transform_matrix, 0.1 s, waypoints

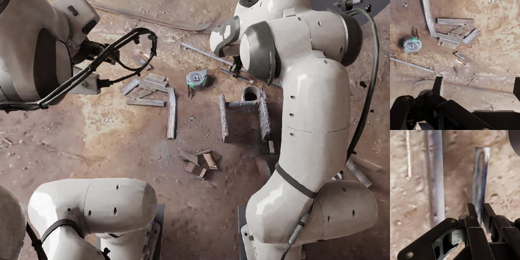R 636 -140 36, -3 0 -100, -88 48 3, 16. L 343 269 443, 47 -1 -88, 3 100 0, 89. Camera -114 -2 969, 45 3 -89, 3 -100 -2
right matrix: -0.475 -0.879 -0.030 0.636 -0.880 0.475 0.004 -0.140 0.011 0.028 -1.000 0.036; gripper: 0.016
left matrix: -0.883 0.032 0.469 0.343 0.029 0.999 -0.014 0.269 -0.469 0.001 -0.883 0.443; gripper: 0.089

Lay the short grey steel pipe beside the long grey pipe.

right matrix: -0.473 -0.881 -0.003 0.644 -0.881 0.473 -0.001 -0.138 0.002 0.002 -1.000 0.031; gripper: 0.000
